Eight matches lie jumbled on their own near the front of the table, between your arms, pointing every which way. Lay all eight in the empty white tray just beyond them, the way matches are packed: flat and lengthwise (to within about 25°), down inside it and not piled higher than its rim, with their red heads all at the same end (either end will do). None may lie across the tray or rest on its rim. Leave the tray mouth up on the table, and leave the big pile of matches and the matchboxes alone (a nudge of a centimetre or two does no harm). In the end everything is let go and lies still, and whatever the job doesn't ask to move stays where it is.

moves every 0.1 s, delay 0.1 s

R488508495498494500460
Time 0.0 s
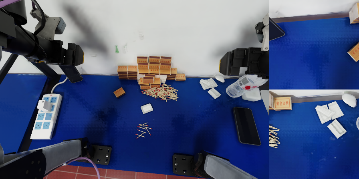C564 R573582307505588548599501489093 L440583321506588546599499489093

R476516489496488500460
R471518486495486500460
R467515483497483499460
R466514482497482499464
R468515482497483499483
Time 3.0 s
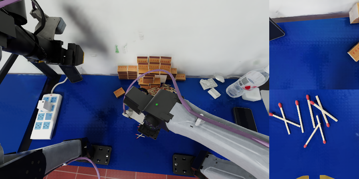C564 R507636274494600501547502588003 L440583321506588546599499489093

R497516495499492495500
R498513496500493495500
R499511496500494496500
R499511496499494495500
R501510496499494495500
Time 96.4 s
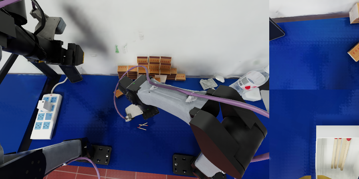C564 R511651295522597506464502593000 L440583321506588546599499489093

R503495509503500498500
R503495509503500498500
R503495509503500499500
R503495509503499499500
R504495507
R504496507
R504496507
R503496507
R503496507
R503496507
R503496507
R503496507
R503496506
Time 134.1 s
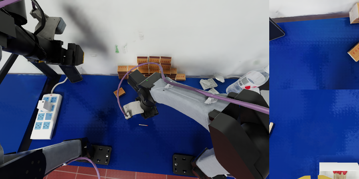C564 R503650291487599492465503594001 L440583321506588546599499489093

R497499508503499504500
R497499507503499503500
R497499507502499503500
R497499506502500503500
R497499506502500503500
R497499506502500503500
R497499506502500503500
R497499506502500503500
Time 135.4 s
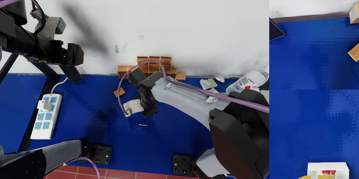C564 R502650294484598494465500594001 L440583321506588546599499489093

hold
hold
R501502501
R502504503499500499500
R503505505
R503507506
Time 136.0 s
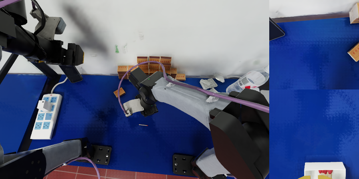C564 R502650294483598494465499594001 L440583321506588546599499489093

R501506508498500498500
R499503507
R499501505
hold
hold
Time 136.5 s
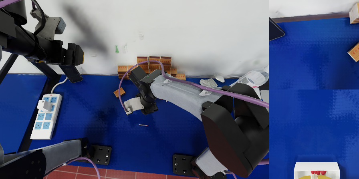C564 R502652296484599493465501594001 L440583321506588546599499489093

hold
R501490500500500499514
R501480500500500499506
R500479491500507499500
R500481481501513498500
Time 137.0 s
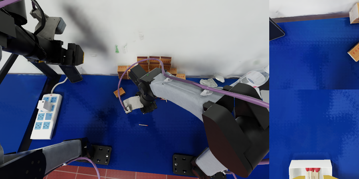C564 R501650298484598494465500594005 L440583321506588546599499489093

R500485472502519497500
R500488467503522495500
R501494468503524494500
R502497472504526494500
R504498483504521495500
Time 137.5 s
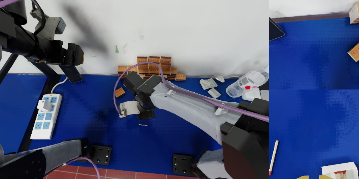C564 R499646288485599497483500599003 L440583321506588546599499489093

R503498487506520496500
R502499489506519496500
R502500487506518496500
R502498492506514498500
R504500498506510497500
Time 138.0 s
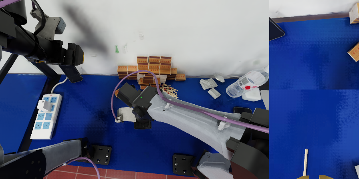C564 R498647281489599500502500600003 L440583321506588546599499489093

R505502500505507497500
R505505500504504496500
R506508499502503496500
R507510498502502495500
R507511498501502495500
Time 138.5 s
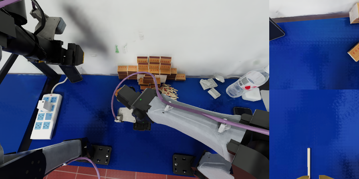C564 R498647281491600501508500600003 L440583321506588546599499489093

R506510498501502495500
R505508499502501495500
R505507499503501496500
R504505500503501497500
R504505500503501497500
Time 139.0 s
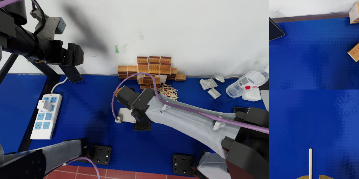C564 R499648281493600500508501600003 L440583321506588546599499489093

R504505500503501497500
R504505500503501497500
R504505500503501497500
R505505500503501497500
R505505499503501497500
R504504499503501497500
R503503500502501497500
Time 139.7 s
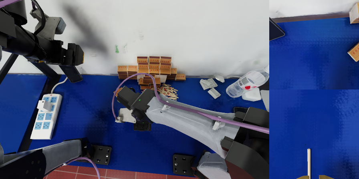C564 R499649281493600500509500600003 L440583321506588546599499489093

R503503500502501498500
R503503500502501498500
R502503500502501498500
R503503500502501498500
R503503500502501498500
R503503500502501498500
R503503500502501498500
R503503500502501498500
R502502499
hold
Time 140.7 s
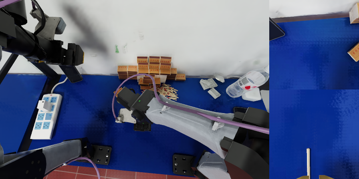C564 R500650281494600502509499600003 L440583321506588546599499489093

hold
hold
hold
hold
R502506499499500498512
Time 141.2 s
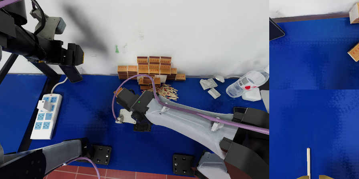C564 R500650281495600502510498600003 L440583321506588546599499489093

R504510498497500496512
R505513498496501495506
R505513498496501495500
R504511498497501496500
R504509499497501496500
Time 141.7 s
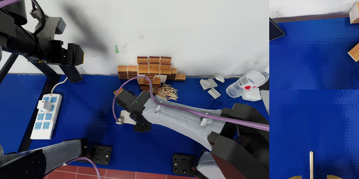C564 R501653280499600499510501600014 L440583321506588546599499489093

R504510499497501496500
R504510498497501496500
R503507499498501497500
R502503500
R502503500
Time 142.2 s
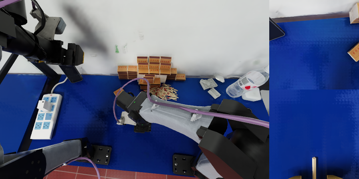C564 R502656279503600497511503599014 L440583321506588546599499489093

R502503500
R502503500
R502502500
R502503500
R502503500
R502503500
R502502500499500499486
R502503500499500499486
R502502500
R502502500
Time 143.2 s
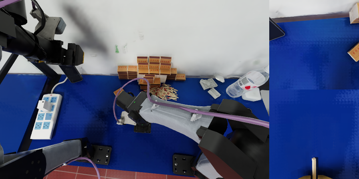C564 R502656279503600497511503599001 L440583321506588546599499489093

R502502499
R502502499
R502492499
R502482499
R502481500498509498500
R502480501498517498500
R502482502498524498500
R504484502498528497500
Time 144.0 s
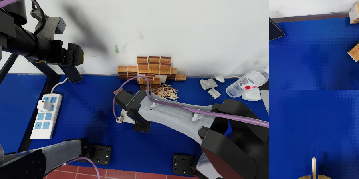C564 R501654280504600496519503598001 L440583321506588546599499489093

R504485502497530497500
R505487502497531497500
R506488503496532497500
R506490503495532497500
R505490504495533497500
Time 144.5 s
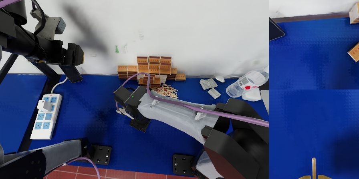C564 R501651281504600496550502586001 L440583321506588546599499489093

R505491503494533497500
R505492501493532498500
R504493500492532499500
R504493500492532499500
R503493501492532499500
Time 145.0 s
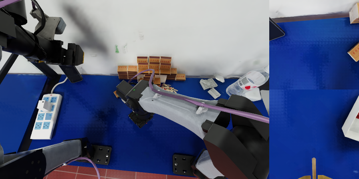C564 R502649284504600493578501562001 L440583321506588546599499489093

R502492501492532499500
R502492501492532500500
R502493501492533500500
R503493501492533500500
R502493501492532500500
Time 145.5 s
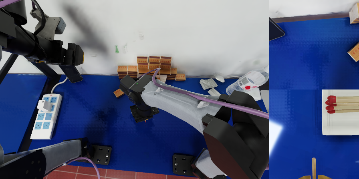C564 R503648287500599489596503529001 L440583321506588546599499489093

R502493501492532501500
R501493502492532501500
R501493502492532502500
R501493503493532502500
R500493503493532503500
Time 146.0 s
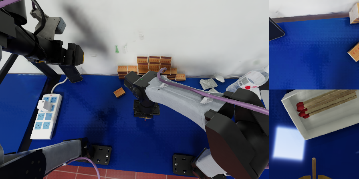C564 R504648289495599485600504492001 L440583321506588546599499489093

R500493504494532503500
R499493505495532504500
R499493505496532504500
R499493505496532505500
R499492505496532506500
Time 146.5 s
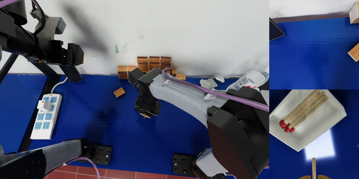C564 R505648291490598484590502457001 L440583321506588546599499489093

R499491506497532506500
R498490507498532507500
R498490507499532507500
R498490508499533507500
R498490509499533507500
